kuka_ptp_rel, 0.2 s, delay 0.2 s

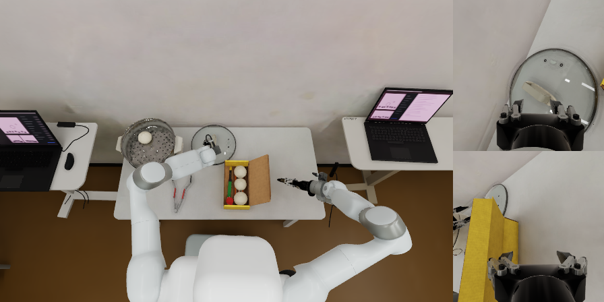R joints 53 30 -139 84 137 -18 -31, 499 -313 125, 37 60 -71, 1 -76 -65, 89. L joints -29 -76 104 -65 -78 30 -13, 716 93 112, 64 -4 -76, -71 -42 -57, 56. Camera 58 -16 1413, 43 1 -90, 3 -100 0

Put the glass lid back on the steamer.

R: GRIP(89.4)
L: PTP_REL {A1 -1.64, A2 -2.69, A3 5.03, A4 0.76, A5 7.49, A6 -0.82, A7 5.47}
L: GRIP(54.8)
